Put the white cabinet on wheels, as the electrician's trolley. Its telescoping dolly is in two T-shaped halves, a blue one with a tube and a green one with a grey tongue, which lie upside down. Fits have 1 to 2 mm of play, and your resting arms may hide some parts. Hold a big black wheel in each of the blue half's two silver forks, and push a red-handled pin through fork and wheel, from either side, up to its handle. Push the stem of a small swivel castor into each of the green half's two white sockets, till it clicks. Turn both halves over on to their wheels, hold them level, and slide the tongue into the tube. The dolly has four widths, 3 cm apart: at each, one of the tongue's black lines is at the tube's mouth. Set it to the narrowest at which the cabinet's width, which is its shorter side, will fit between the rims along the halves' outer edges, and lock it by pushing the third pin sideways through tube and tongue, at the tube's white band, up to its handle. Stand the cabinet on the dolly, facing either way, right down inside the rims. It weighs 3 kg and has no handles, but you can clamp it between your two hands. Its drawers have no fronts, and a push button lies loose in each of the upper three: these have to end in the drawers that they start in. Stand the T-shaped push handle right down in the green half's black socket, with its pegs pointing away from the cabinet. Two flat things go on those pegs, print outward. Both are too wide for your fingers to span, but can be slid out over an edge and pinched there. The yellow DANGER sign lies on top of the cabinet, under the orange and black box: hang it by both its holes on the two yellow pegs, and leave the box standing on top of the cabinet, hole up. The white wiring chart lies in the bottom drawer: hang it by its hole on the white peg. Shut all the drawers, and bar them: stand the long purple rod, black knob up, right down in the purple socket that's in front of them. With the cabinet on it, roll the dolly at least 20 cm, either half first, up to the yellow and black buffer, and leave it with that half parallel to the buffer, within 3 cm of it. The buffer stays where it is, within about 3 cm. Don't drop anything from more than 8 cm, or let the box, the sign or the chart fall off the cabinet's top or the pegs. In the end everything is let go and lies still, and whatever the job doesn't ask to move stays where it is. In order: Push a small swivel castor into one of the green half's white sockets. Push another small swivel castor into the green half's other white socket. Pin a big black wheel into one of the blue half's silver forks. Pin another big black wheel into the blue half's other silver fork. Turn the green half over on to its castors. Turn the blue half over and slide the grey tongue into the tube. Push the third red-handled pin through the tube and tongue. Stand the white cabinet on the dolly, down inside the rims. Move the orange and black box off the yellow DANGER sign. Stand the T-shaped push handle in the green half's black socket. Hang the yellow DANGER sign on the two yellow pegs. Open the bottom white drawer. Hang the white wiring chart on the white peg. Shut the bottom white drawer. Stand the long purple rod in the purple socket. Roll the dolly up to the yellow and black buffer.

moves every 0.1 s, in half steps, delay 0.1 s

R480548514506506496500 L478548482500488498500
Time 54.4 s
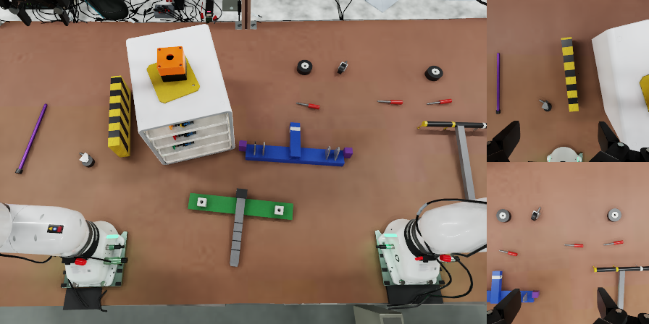C569 R641631411502600506600498496089e639593294 L381641395498600493600502502090e376592284

R458596528512512492500 L456594462498476496500
R440638535520518488492 L435634443498462494486
R430658527522520486492 L425650425500454492486
R428656515526520486486 L427650413502448490477
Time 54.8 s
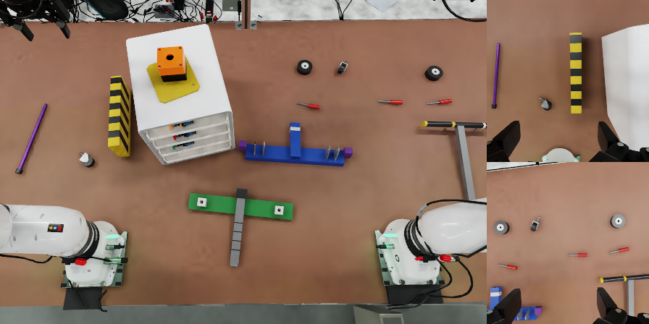C569 R635645419505599512599496490085e638593294 L374654393499599489599503513083e375592282

R432648507528520486494 L433646409502446488490
R436642507530522486489 L437642409502446488482
R438638509530522486495 L439642413502446488491
R438638513530522488490 L441642419500446490483
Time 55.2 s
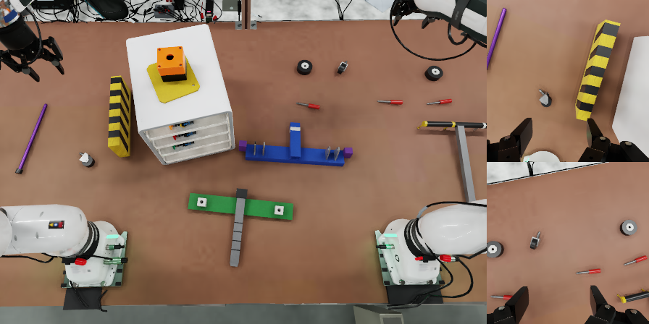C569 R623671425514596523597492478072e636593293 L361678382505599487592500539062e373591275

R438640523530520490495 L443642423500446490491
R436644533532520492490 L445640427498444490483
R434650543530520492495 L445640429498444490491
R432654549530520494491 L449644436496444492491
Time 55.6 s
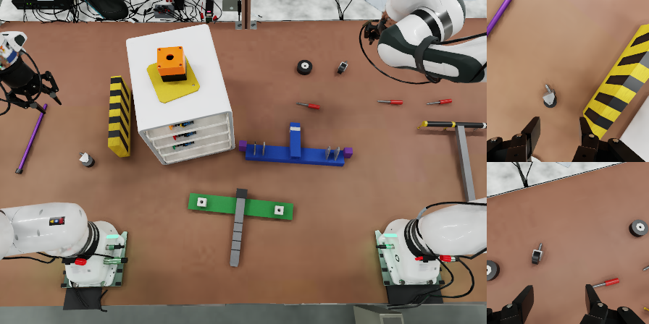C569 R613693427523590536593490465062e633595297 L350701371512598487578498562045e372591273

R430656553530520496500 L451652442494444492500
R435656561532518496500 L464650454492450492500
R441654567532518496500 L476646464490454494500
R457638578532516496500 L492620478492466496500
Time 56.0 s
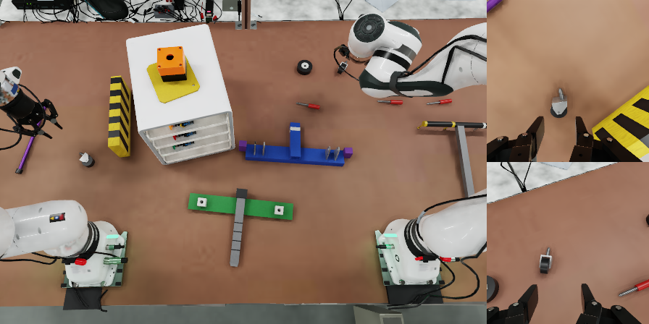C569 R604718432531583547589493454055e628601312 L342723361519597488559498580040e370592278

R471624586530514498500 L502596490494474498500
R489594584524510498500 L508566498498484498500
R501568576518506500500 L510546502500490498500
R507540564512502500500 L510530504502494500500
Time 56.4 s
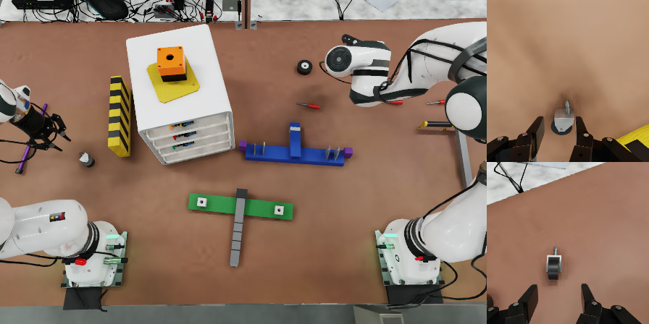C569 R600738440537576554584497447055e620611326 L341739358522597486550501587040e367593289

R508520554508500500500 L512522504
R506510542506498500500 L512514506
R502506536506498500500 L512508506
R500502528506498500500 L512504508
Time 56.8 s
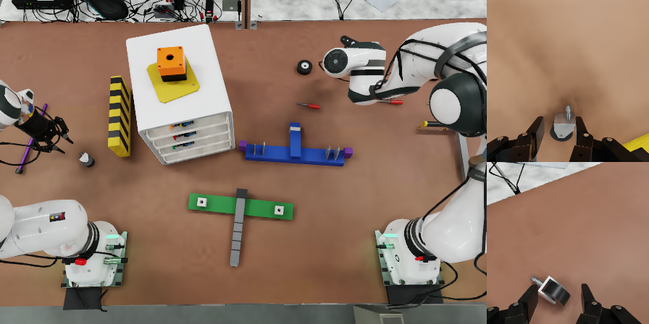C569 R602743445538575555584498445055e619616331 L341742357522597486549502587040e366594292

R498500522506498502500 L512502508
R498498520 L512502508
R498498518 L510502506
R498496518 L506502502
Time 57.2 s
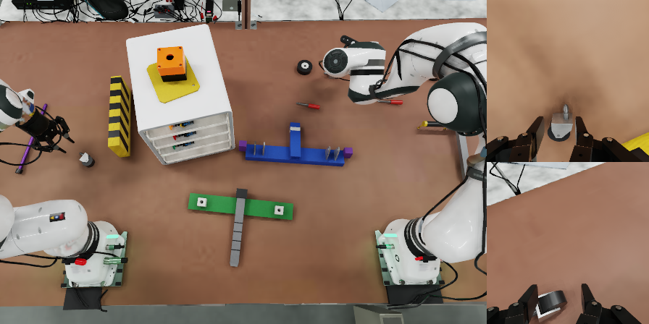C569 R602744446537574556584499445055e618617332 L342742358522597487548501588040e366594292

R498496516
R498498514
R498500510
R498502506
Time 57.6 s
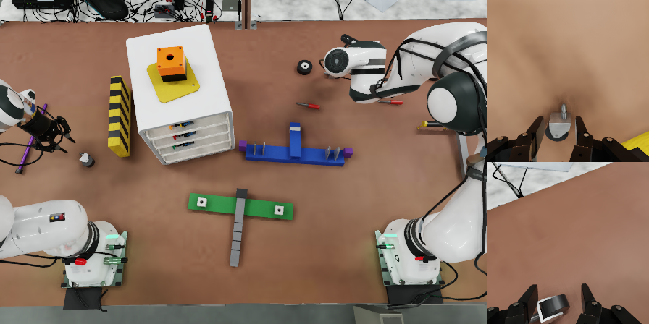C569 R602743448537574557584500446055e618618333 L343742358522597487548500588040e366594292

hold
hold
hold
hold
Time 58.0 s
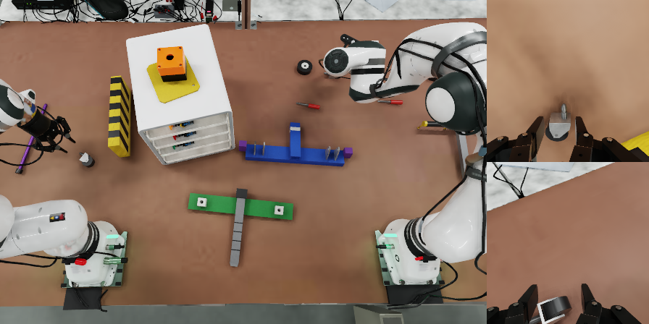C569 R602744449536573557584500446055e619618333 L343742358522597488548500588040e366594292

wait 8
R506492496486478498500
R510488494474458496500
R516484492464440496500
R524478488460432496500
R520474482462428498500
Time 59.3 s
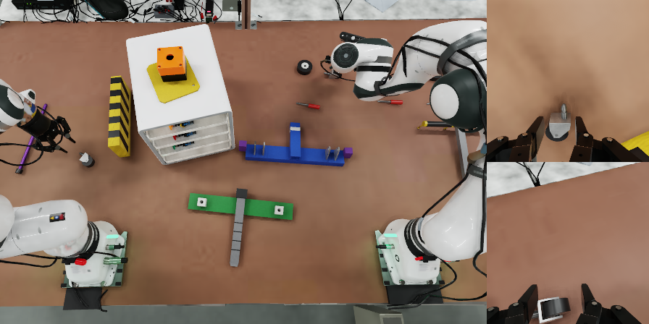C569 R602744450527579556594493465055e622618334 L343742358522597488548500588040e366594292

R514472474466426500500
R508472468470424502500
R504476466474426502500
R500478468480444502500
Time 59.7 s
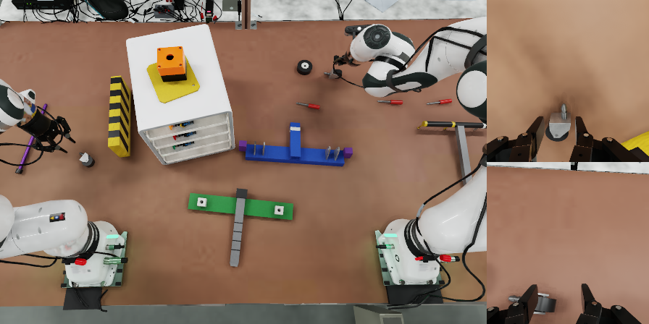C569 R606742451508587548599489504055e635617335 L343742358522597488548500588040e366594292

R500478472484440504500
R496480472484434506500
R496484474484424508500
R500488478486420512500
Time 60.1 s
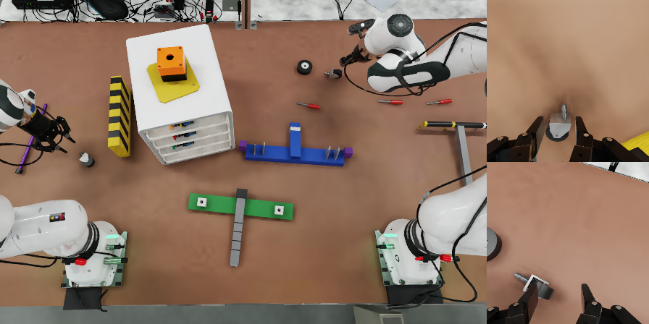C569 R607739449493591541593491537055e648616334 L343742358522597488548500588040e366594292

R500492484490418516500
R494492488492418520500
R488490496496416524500
R482486502500416526500
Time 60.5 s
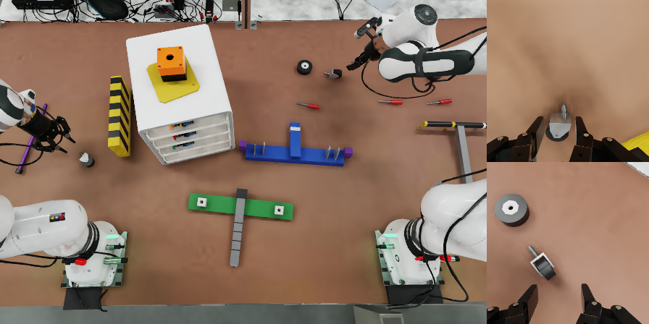C569 R610738445477593529570495571055e665621334 L343742358522597488548500588040e366594292

R476484506504418530500
R472484506506418534500
R458502508506432534500
R446518510506444532500
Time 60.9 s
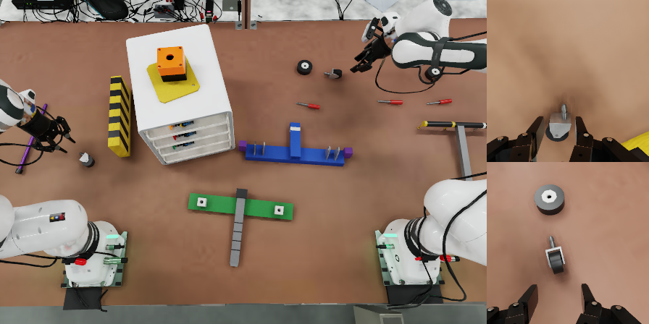C569 R611739445460590516536499593055e679632335 L343742358522597488548500588040e366594292

R448512510504464526500
R454498506502478520500
R466480504502488516500
R478468502502490510500
